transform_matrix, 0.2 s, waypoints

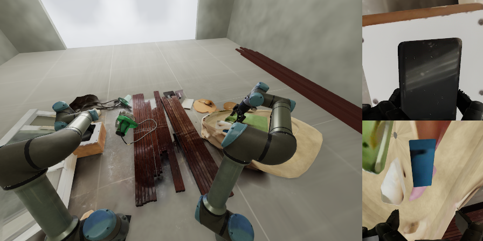R 672 -428 235, -1 34 -94, -100 -5 0, 84. L 577 715 134, 14 2 -99, -16 99 0, 81. Camera -87 -52 979, 70 2 -71, 4 -100 0
right matrix: 0.046 -0.999 -0.015 0.672 -0.938 -0.048 0.342 -0.428 -0.343 -0.002 -0.939 0.235; gripper: 0.084
left matrix: -0.977 -0.163 0.135 0.577 -0.161 0.987 0.024 0.715 -0.137 0.002 -0.991 0.134; gripper: 0.081

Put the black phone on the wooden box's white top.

right matrix: 0.044 -0.999 -0.015 0.672 -0.938 -0.046 0.343 -0.429 -0.343 -0.001 -0.939 0.235
left matrix: -0.978 -0.163 0.134 0.577 -0.161 0.987 0.024 0.715 -0.136 0.001 -0.991 0.133; gripper: 0.045
